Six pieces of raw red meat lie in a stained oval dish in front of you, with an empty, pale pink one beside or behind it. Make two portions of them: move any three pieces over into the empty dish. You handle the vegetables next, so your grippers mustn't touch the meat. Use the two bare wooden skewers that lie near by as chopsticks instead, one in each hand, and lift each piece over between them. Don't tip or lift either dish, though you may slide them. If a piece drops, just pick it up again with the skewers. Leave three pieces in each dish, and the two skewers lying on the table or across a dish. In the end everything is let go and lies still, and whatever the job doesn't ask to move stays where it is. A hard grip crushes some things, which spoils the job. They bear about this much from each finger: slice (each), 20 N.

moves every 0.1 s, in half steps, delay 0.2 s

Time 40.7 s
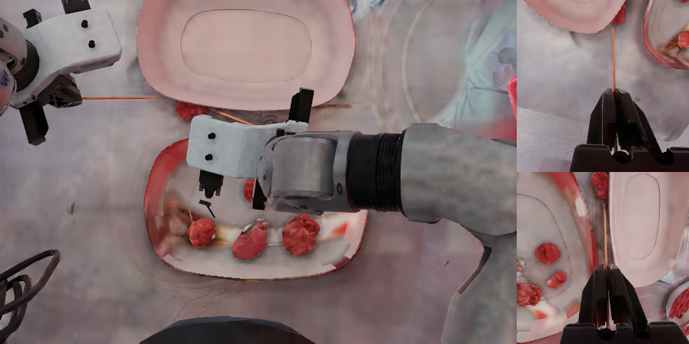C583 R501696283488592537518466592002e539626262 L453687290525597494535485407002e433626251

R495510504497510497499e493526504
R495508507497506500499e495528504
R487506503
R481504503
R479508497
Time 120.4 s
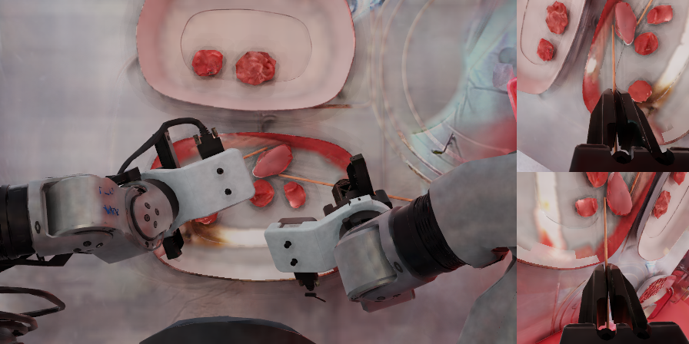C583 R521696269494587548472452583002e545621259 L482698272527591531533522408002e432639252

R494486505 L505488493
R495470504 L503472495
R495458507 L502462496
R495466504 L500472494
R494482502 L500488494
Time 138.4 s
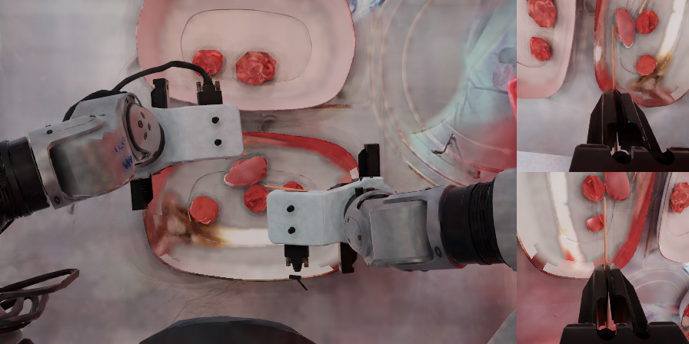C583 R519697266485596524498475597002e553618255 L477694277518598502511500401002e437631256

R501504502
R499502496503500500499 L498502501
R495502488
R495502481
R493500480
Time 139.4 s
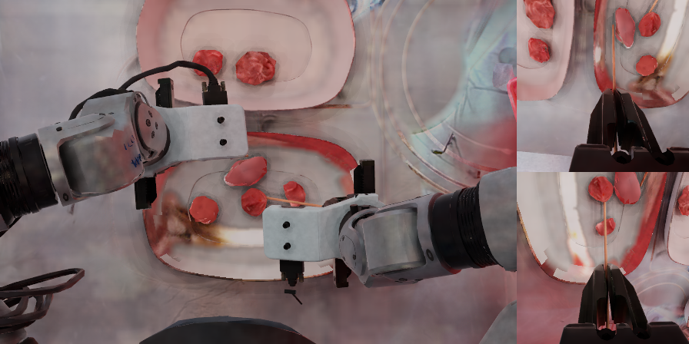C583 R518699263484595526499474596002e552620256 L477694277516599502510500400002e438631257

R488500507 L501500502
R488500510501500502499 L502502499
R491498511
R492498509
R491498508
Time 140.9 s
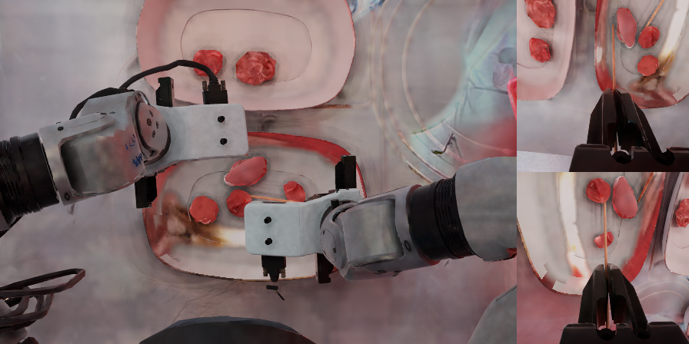C583 R513699264483595525499475597002e549621258 L477695278516599502510500400002e438632257

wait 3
R499500496
R495500491
R494500490
R493500485 L501502502
R495500491
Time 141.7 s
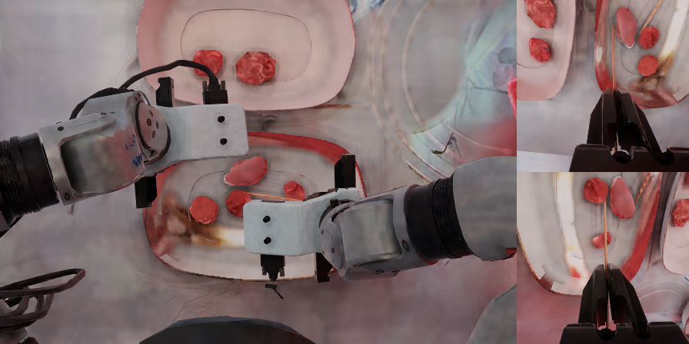C583 R513699264484595526499474596002e548621258 L477695278516599502510500400002e438632257

R498500494
R506500498
R516500500
R515502503 L498502501498500501499
R514504504499500498499
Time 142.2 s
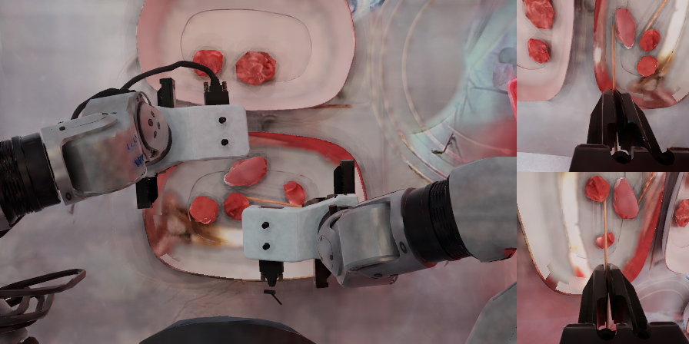C583 R513698263484595526499474596002e548621258 L478695277516599501510500400002e438632257

R504504505
R499502508
R496502508 L501500502
R492502506
R488500505
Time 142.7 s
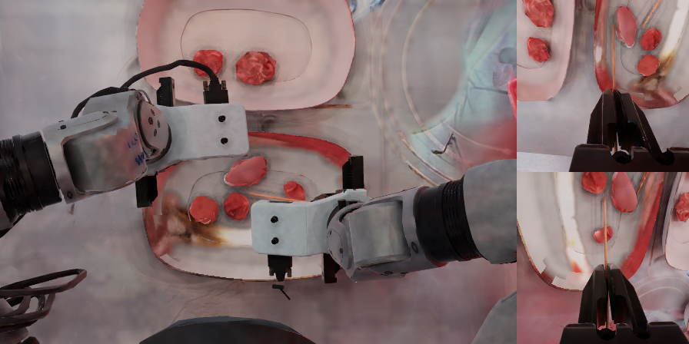C583 R515699264484595525500474597002e550620257 L477695278515599501510500400002e439632257

R487500503
R490500501
R496500501
hold
hold
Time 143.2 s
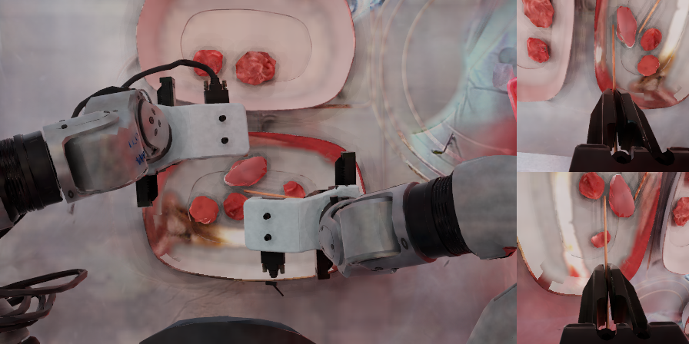C583 R513699265484595525499474597002e548621258 L477695278515599501510499400002e439632257

L503500500
L504502502
R498500504 L502502496
R499500508 L499502490
R501500510 L498502486
R499498511 L497504484
R501498510 L497504487
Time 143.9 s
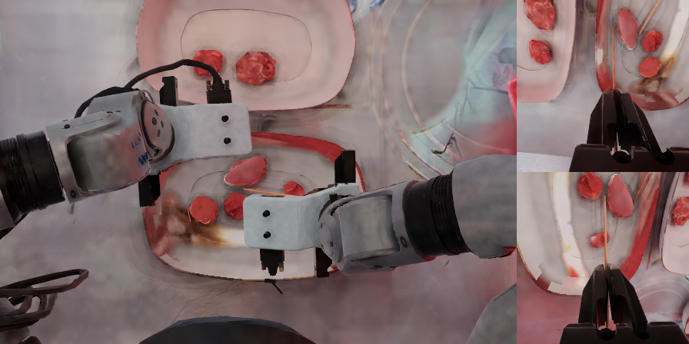C583 R513699266484596525499474597002e548620258 L478695278515599502509501400002e439632257

R501496507 L495502488
R501492507 L495496491
R502486506 L495492491
R501472504 L496478493
R498460501 L498464491
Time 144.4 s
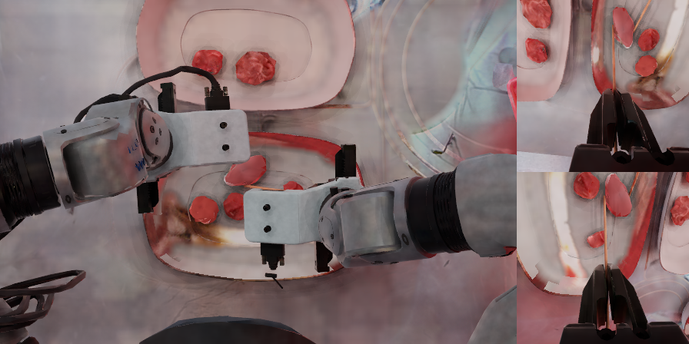C583 R513699267484596524499475597002e548620258 L478695277515599502509501400002e438632257

R497470500 L499474490
R499488498 L498490488
L499500490
L499500493
L499500493
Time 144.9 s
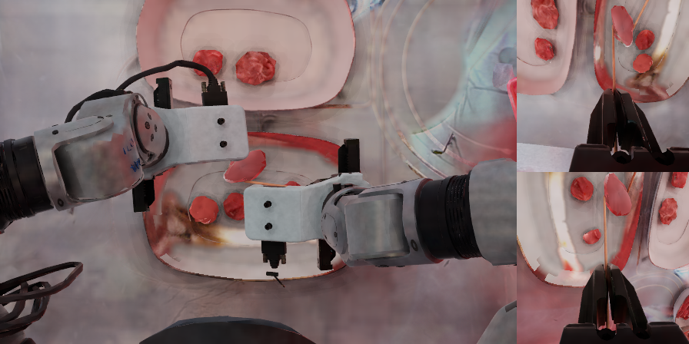C583 R514693267485595525499474597002e549616256 L477690277515599503510501400002e438629256

L499500493
L500500494
L499502496
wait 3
R500490503 L500494500
R502484506 L501486502
R509476516504500502499 L507476515
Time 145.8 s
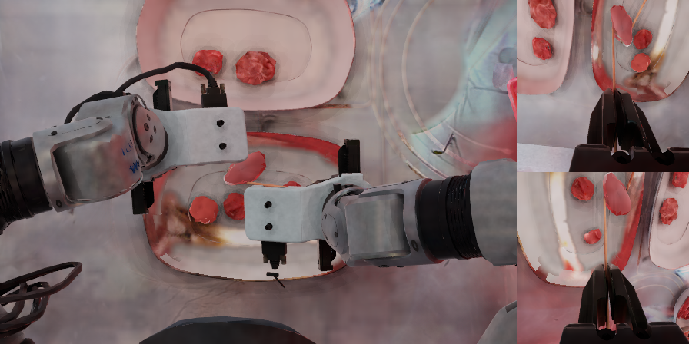C583 R514693267484596525499475597002e549616256 L477690276515599502510500400002e438629256

R512474527507498502499 L512472524502498499499
R515476540510496499499 L518474540504496502499
R517480545510494497499 L523478546
R523486552513496494499 L526484556505498503499
R524490556515498493499 L525488557505496503499
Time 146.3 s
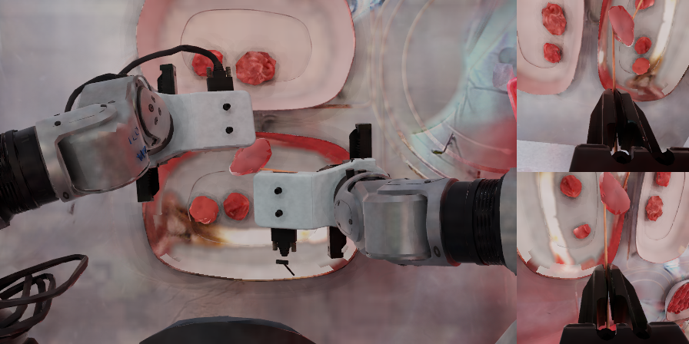C583 R516688271484595527499472596002e553613253 L480686279516599501510500401002e441626257

R524496550512498493499 L524492563511496504499
R525496552512498490499 L521492566514496504499
R524498550514498488499 L523492564517498504499
R524498550514498488499 L523492564517498504499
R521500550515500487499 L520492564519498504499
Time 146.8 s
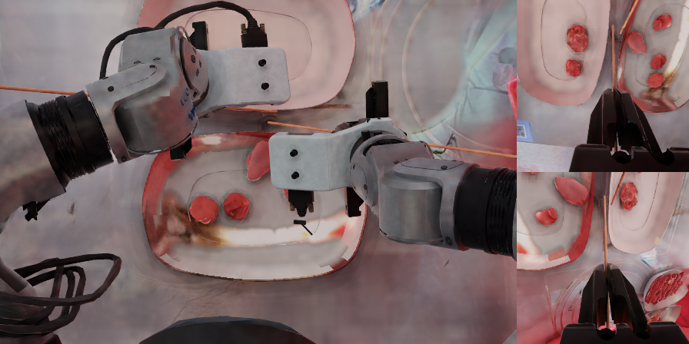C583 R520686283487592537496462593002e554612252 L487685289513599503511502401002e451626262

R523502549514500486499 L520494564521500503499
R522514544514502483499 L519504563522500505499
R523526543511502483499 L519514560521500506499
R517540533509504482499 L514530551516500507499
R517546530507504484499 L507536546515498508499
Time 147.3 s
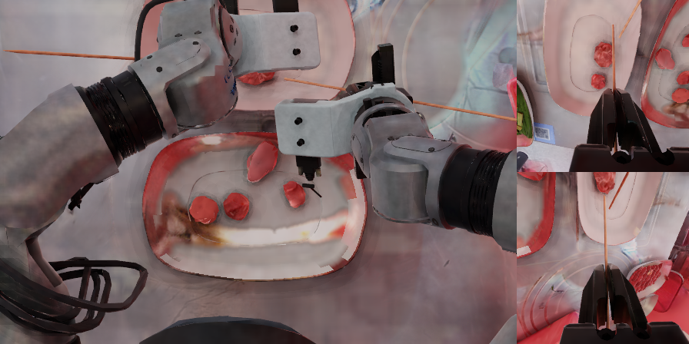C583 R523685292494588546491453588002e551613254 L492685299512599512510511401002e459627264

R513546518504504486499 L503534534511498507499
R512540511502504490499 L499528527509498508499
R511526507500504494499 L494514524508496506499
R510516499 L494504521508498504499
R508512491 L492492525507498502499
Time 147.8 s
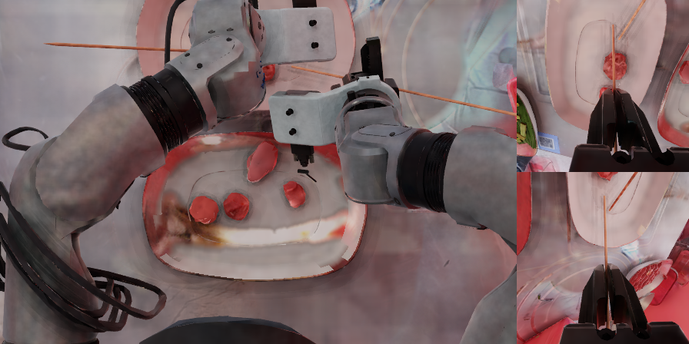C583 R524694297503586551487450586002e545620259 L496694304508598516509515402002e466634265

R504514483 L496488527507500502499
R503508479 L495480528507498505499
R500498482 L497472524507500505499
R501482486 L494458524508500504499
R501466492 L494450521507500502499
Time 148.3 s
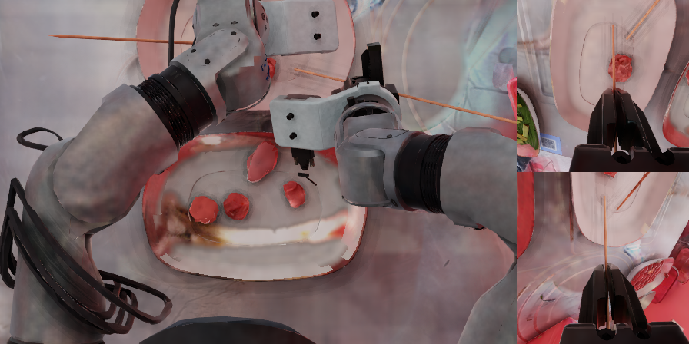C583 R525695297504586551488449585002e545621259 L496694306508598516509515402002e469635264

R499456493 L494444518507500502499
R501456489 L490440519507498505499
R501472492 L490458516507498505499
R500492494 L490476516507498505499
L492490512505498503499
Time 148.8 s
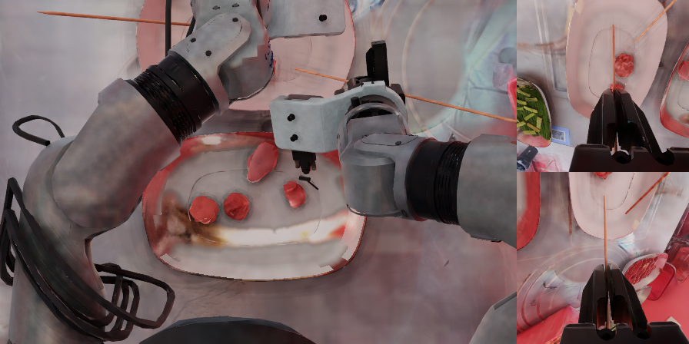C583 R525687295504586551488450586002e547615257 L497684308508598516509516402002e470630264

L493490514508498504499
L493490514508500504499
L495490512507500502499
L493492511505500503499
L495494510
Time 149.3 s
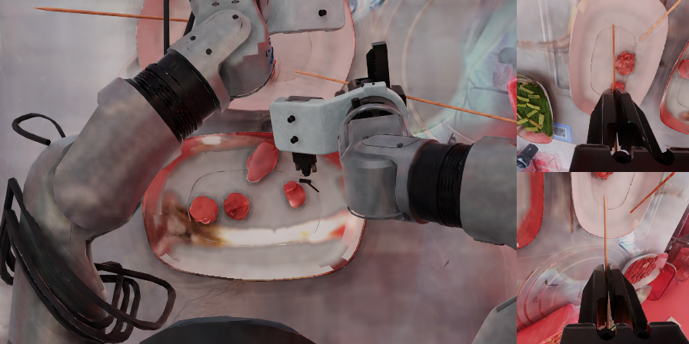C583 R525687294504586550488451586002e547614256 L496683308508598516509516402002e470629264

L495496507
hold
hold
hold
R499492490496498501499 L486498480496498495499
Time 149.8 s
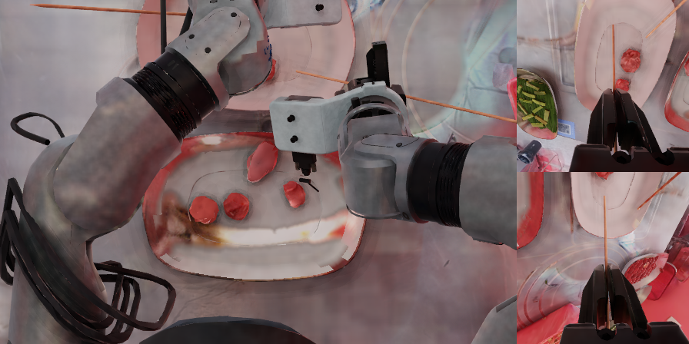C583 R525687294505586550488451586002e547614256 L495682310506598519509518402002e469628264

R499482480490496503499 L469498460494494492499
R495480470485492504499 L457500440490492488499
R496486464483492504499 L461502429487494488499
R497492463483492504499 L466502429487496488499
R499496462483492504499 L469508426487496488499
R498500460481492505499 L468512422487494488499
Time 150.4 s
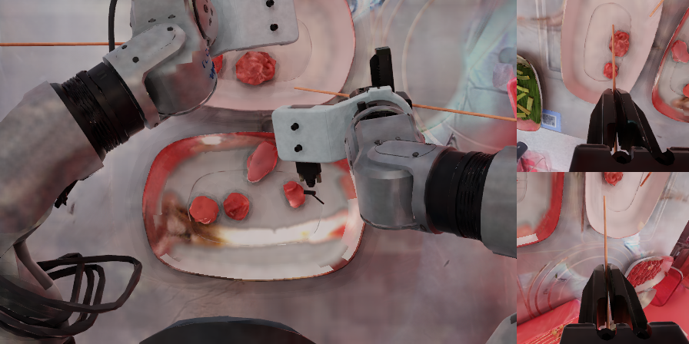C583 R525683289501590543487458590002e549610254 L486681302511598516516514402002e455625262

R496504461483492504499 L472512424487496488499
R497508463484492506499 L475514427487496488499
R497512466485492504499 L482516432488496489499
R497512471487494503499 L487516438488498489499
R497512474488494502499 L490514448491498492499
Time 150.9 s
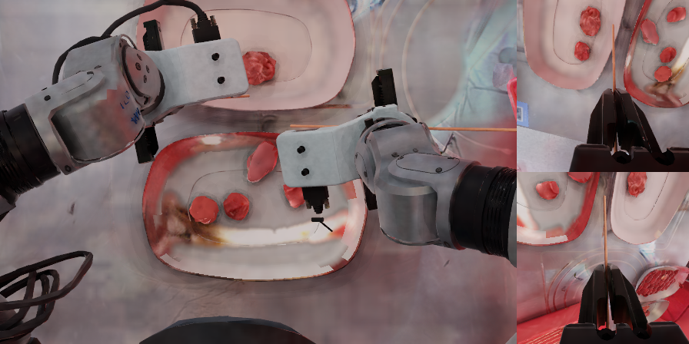C583 R524683282496595531484469594002e552609251 L477683287518598509523505403002e440626257

R500510482491496502499 L494510465494500492499
R501512483491496502499 L498512470495500494499
R501514486491498502499 L499512474495498494499
R500516484491498502499 L501514476495498494499
R501516486493500501499 L500510479496500495499
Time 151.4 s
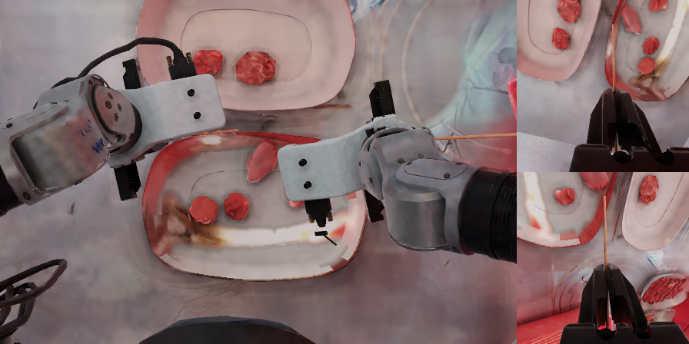C583 R524685279493596526481473595002e554609250 L474686279522597505525500403002e434627253

R502514487 L502510480496500495499
R504514489493500501499 L501508483
R502514487493500501499 L501510483496498495499
R502514487493500501499 L501510483496498495499
R502510490 L501508483496500495499
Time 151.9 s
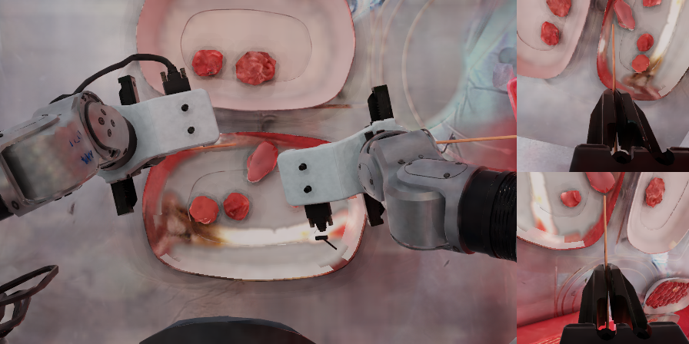C583 R523686277492597524480475595002e554609251 L474687276524597504526498403002e432628251

R502510490 L504504489
R502508493 L504502492
R504508492 L502504493
R504508492 L502504493
R502508493 L502504493
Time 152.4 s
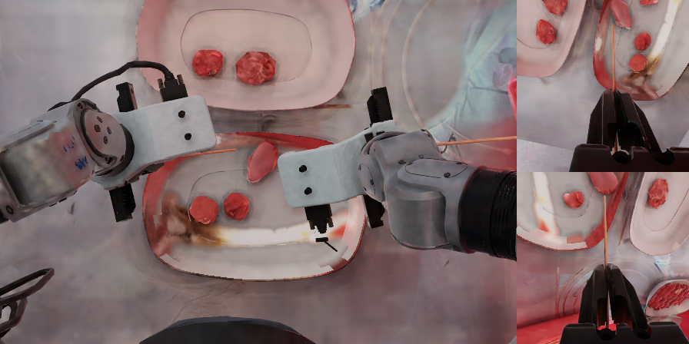C583 R523687277492597522480477595002e554610251 L473688275525597504526497404002e431629250

R502506493 L502500496
R500504494
hold
hold
hold
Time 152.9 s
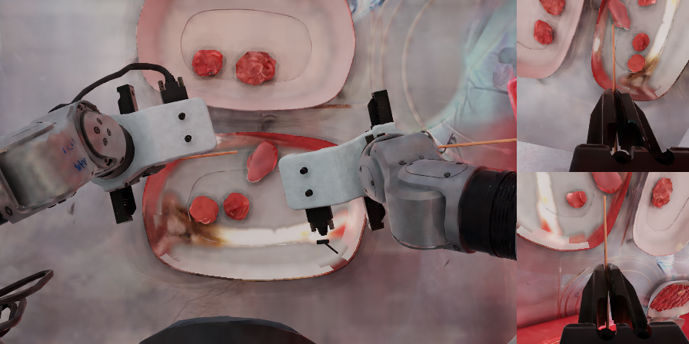C583 R524688276492597521480478596002e554611251 L474689274526597503526496404002e431630251

hold
R492520496 L512512508
R484540493 L525522518
R486542496 L523530518
R491530508 L507530512
R495514510 L501522507
R496508508 L502512506
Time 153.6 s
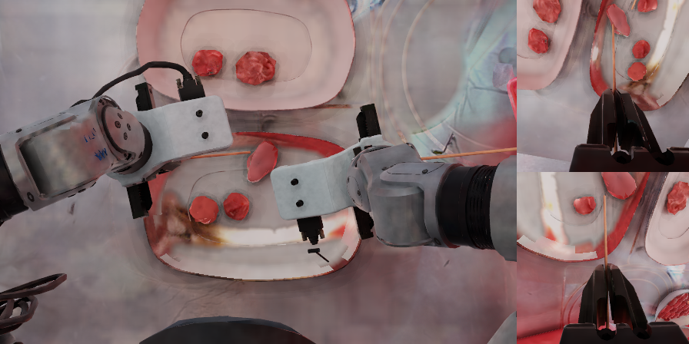C583 R522694274493598519480480596002e551614254 L477692275526596501525494403002e433632253

R494500508 L505506503
R491500508 L506504500
R489498509 L509502495
R488498510 L510500494
R490498503 L509500495
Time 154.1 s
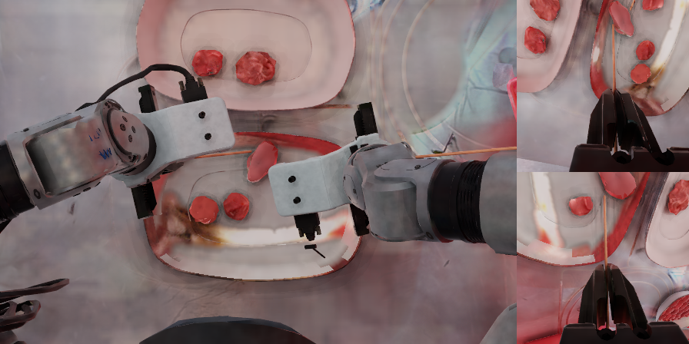C583 R522696275493598520480479596002e551616256 L477695276526597502526495403002e434633254

R493500495501500504499 L506502495
R497500490 L505504493501502504499
R497502484503502503499 L505504490
R496502483503502503499 L507504489501504504499
R497500481504504505499 L507502489
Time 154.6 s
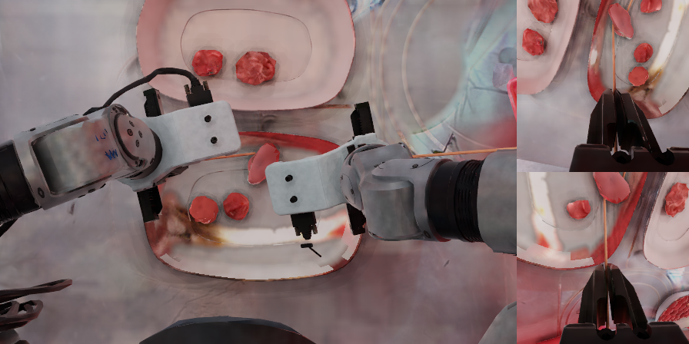C583 R521697275491597521481478596002e550616256 L479695275525597503526496404002e435634254

R496500483504502505499 L507504489503504503499
R496500483 L507502489
R495498488503502503499 L505502490
R497498490 L504502492501502502499
R498498494 L503502495
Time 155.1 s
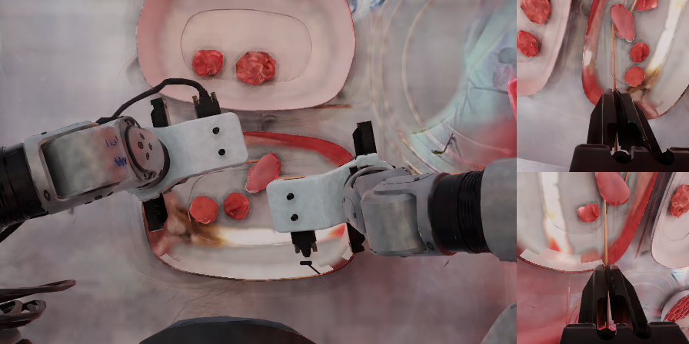C583 R521697271490597523484475596002e551617256 L480696273523597504525498403002e435634255

R497498497 L503500497
R499498493 L500500506
R502498487 L496500511
R500494484 L494498515
R496492485 L494496515
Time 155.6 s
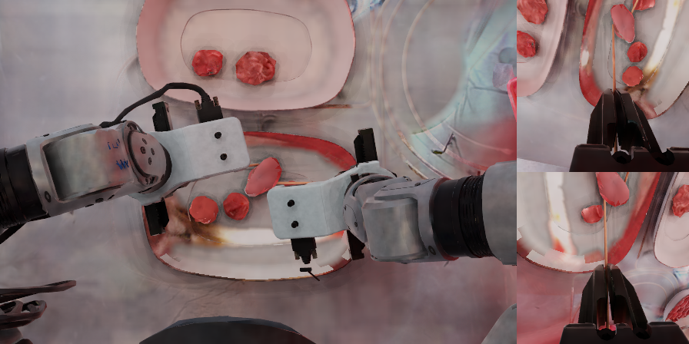C583 R521697269490597524485475596002e552617256 L480696272523597504524498403002e435634255

R493492488 L496494514
R490490495 L502494512
R487490498 L506496510
R484488500 L511496509
R486488502 L509496508
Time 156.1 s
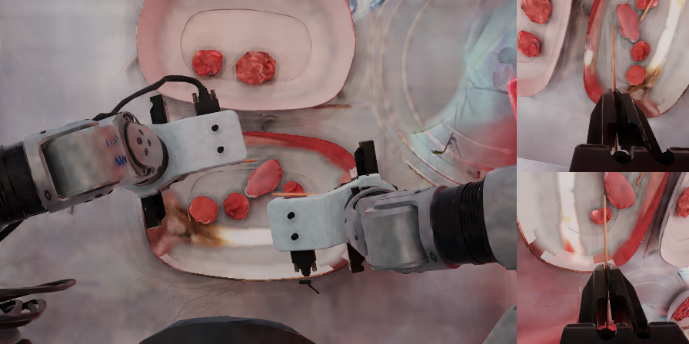C583 R521697267490597523485476596002e552617255 L479696274523597503524498403002e435634255

R490490503 L504494507
R494492505 L502496506
R495492504 L502496506
R495492504 L502496506
R495492504 L501496504
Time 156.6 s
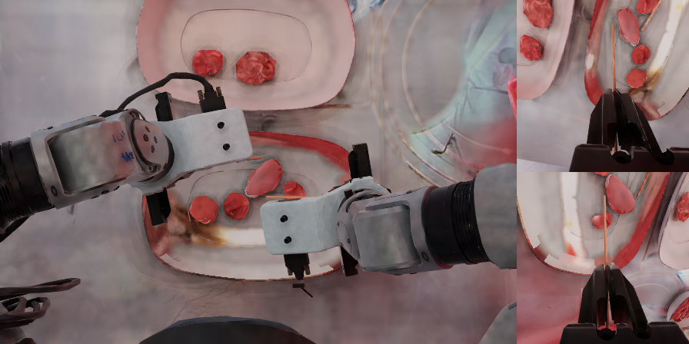C583 R519696266490597523485476596002e550617256 L480695274523597503524498403002e437634256

R495496504 L501498504
R497498503
hold
hold
hold
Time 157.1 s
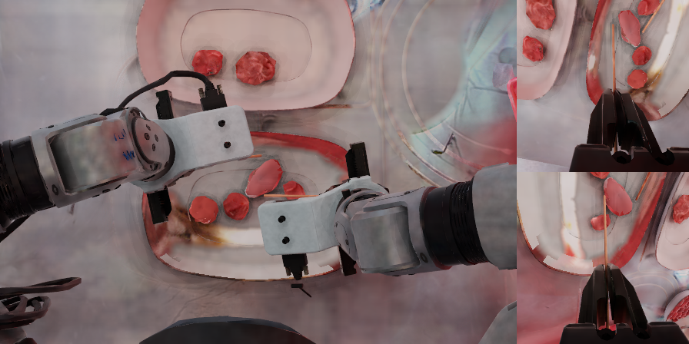C583 R518695266489597524484475596002e550616256 L481695275523597504524498403002e436634256

hold
R502502499506490492499 L502514487506492495499
R502504499511482485499 L505526475511486488499
R502504496510486487499 L507522471508488488499
R504506499505494493499 L508508485505496493499
R504506499 L506504495
R502506499 L502506496
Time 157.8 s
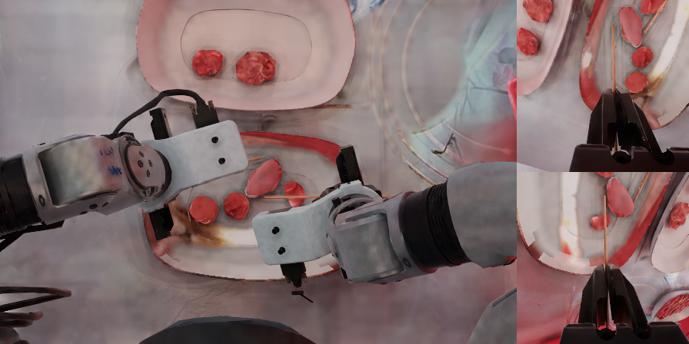C583 R518696266493596528476471593002e546617257 L481698272526596511530503405002e434637254

R503506497 L500504494
R501506502 L499504490
R501506504 L500506484
R501504507 L500506482
R501502510 L502506480
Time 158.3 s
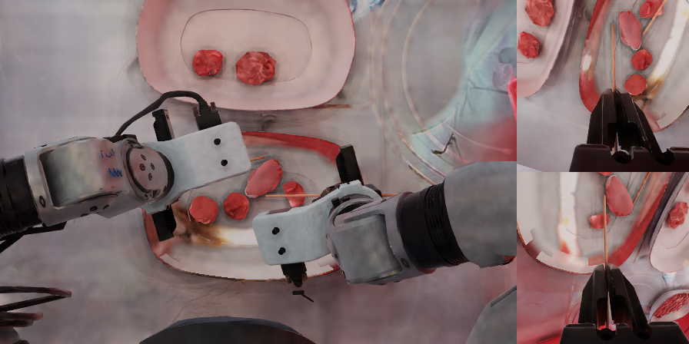C583 R518696267493595529475470592002e546617258 L481698272527596512530504405002e434637254

R501502507 L500504484
R502500506 L500504487
R503494503 L498498488
R503488503 L499494490
R501476502 L499478490
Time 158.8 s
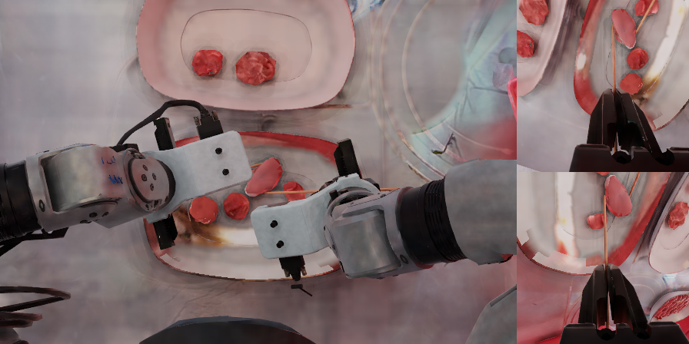C583 R518696268493596528475472593002e546616257 L481699271526596512530504405002e433637254

R500464500 L499466490
R500474500 L499474490
R500490497 L498490488
L499500490
L499502493
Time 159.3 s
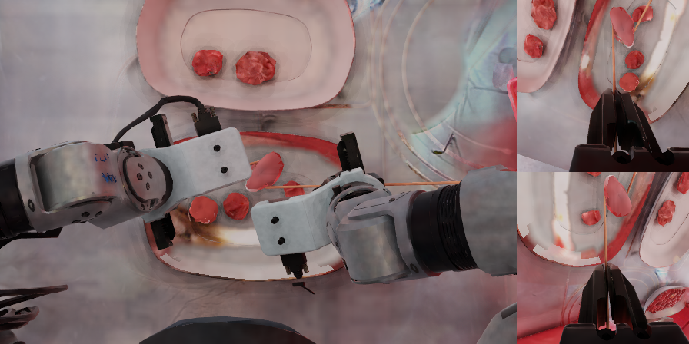C583 R518690268493596528475471592002e547612255 L481694271527596513530504405002e433635253

L499502493
L499502493
L499502493
L500502494
L499502496
L499502496
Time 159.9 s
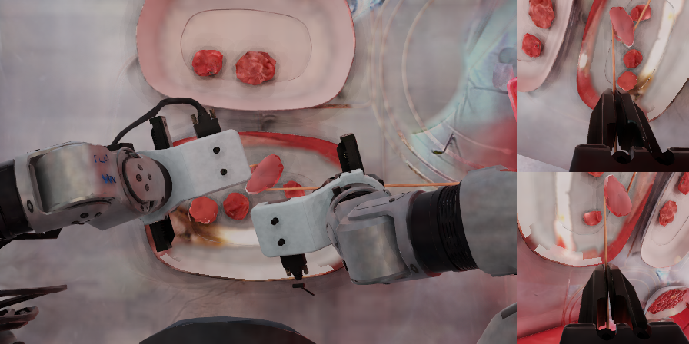C583 R518691268493596528475471592002e547612255 L481694270527596512530504405002e433634253

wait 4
R501496502 L500496500
R500490503 L501492502499500498499
R499484508 L501486507
R496478514 L499480514
R495476522 L498478523502500499499
R495476528506500500499 L500480528503498497499
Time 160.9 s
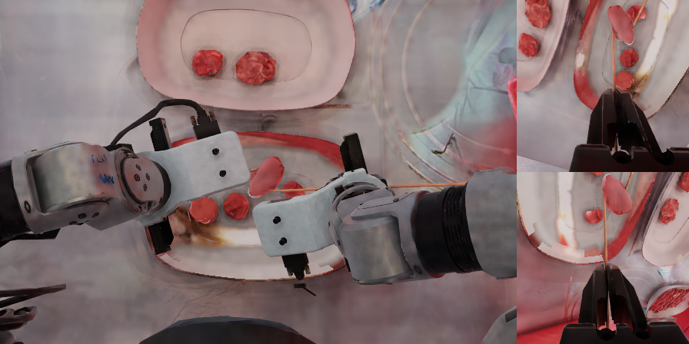C583 R518689268494596526475473593002e548611255 L481693269527596510530501404002e433634253

R496480532507498499499 L500484531
R497482534509498498499 L501486533506498498499
R498484535509498498499 L503488534506498498499
R498486535510498497499 L506490535509498498499
R501490536512496498499 L507490536509498498499
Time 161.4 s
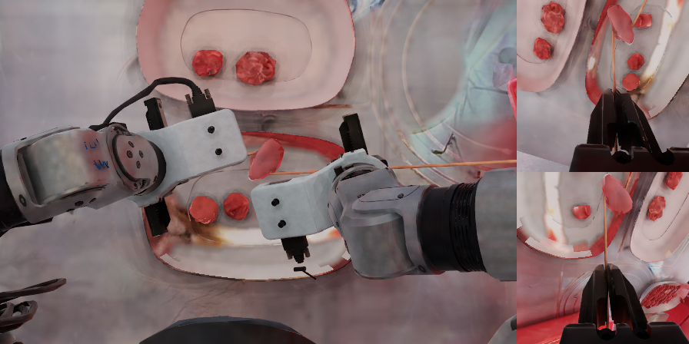C583 R518686273495596528475471592002e548609253 L481690274529595510531501405002e433632253

R501490536512496498499 L508492535510498497499
R505494530510496497499 L506492542513496497499
R505496530509498495499 L506494542513496497499
R506496529510498494499 L508496540514496498499
R507498530510498494499 L507498539513498500499
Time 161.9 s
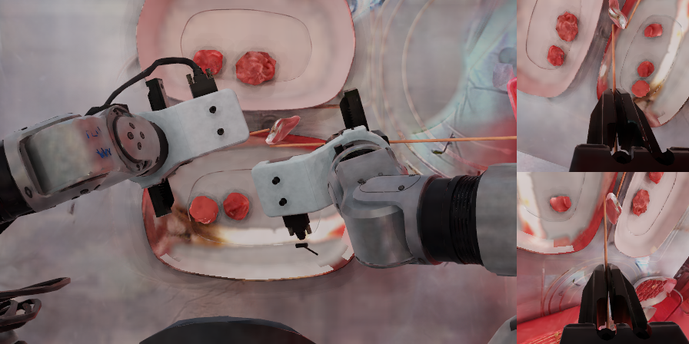C583 R519684279496594535472465590002e548609253 L482689279531594514532504405002e434633254

R509498529512498495499 L508500538514498498499
R510498531512498495499 L508500540514498498499
R512500527510498494499 L511500538514498498499
R515502527510500494499 L511500541516498497499
R513504525510500494499 L511500538517498499499
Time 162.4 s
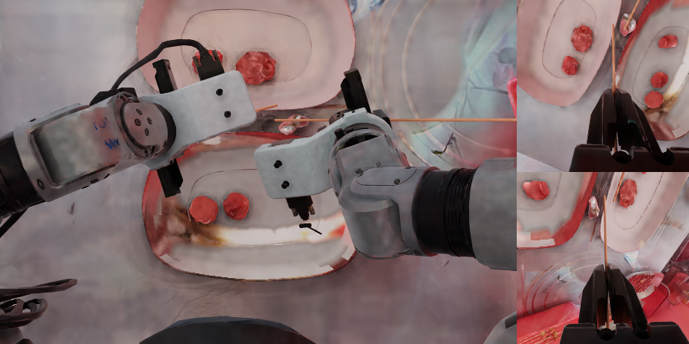C583 R520683285498590543470459586002e547609254 L484689285532593520533509406002e436634255

R516506526510502494499 L512500539517498499499
R517512523512500493499 L514504538518498500499
R519514523513500494499 L512508539520496499499
R518520521513500494499 L513512537520496499499
R518522521513500494499 L514514535520496499499
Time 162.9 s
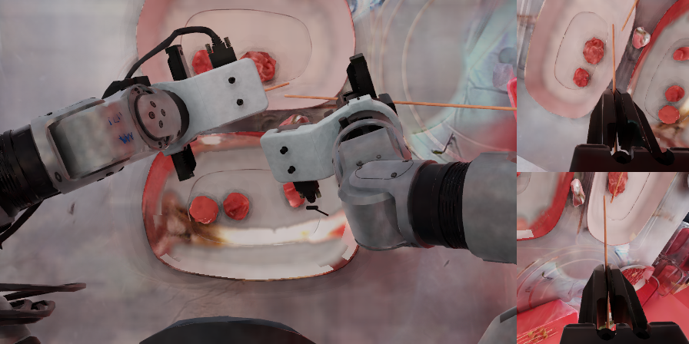C583 R522684290501586550468453582002e546611255 L487691290533590527533516407002e438636257

R517526517512500495499 L511518532518496500499
R516528516512500495499 L512520529518498500499
R512532511510498497499 L508522525517496501499
R511532509509498495499 L508522522515496503499
R508528506507498496499 L504518517513496502499
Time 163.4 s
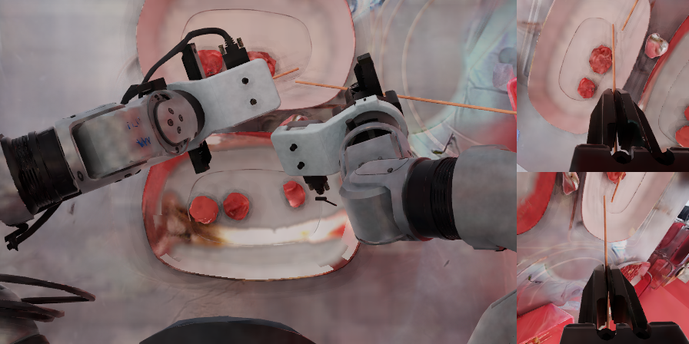C583 R524688293502582557467447578002e546615257 L490696293533587535534523409002e440640258

R507524505506498498499 L501514517513496502499
R507516502 L499504517510498502499
R506512498 L501496517508498501499
R507508489 L498490523507498499499
R509510482 L498486528507500499499
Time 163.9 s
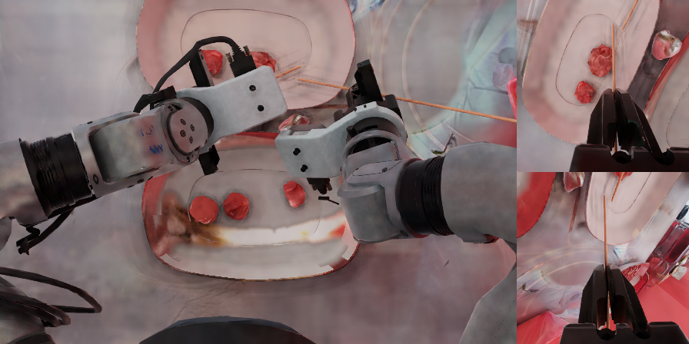C583 R525693295502579562465443574002e546621259 L491701295531586540536528411002e441644259

R509502479 L498478528506500500499
R506492482 L495472528507500502499
R503476485 L495462522506500500499
R499462490 L497454518
R499454493 L497444518506498500499
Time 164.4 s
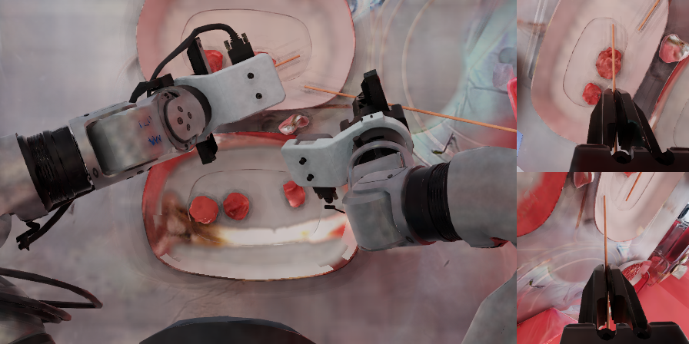C583 R527693292503579562465443574002e547620258 L491699297532586540535529411002e442642259

R499454493 L500442513
R499472493 L499458508
R499490493 L498476507
R499500496 L499488508
L501488510
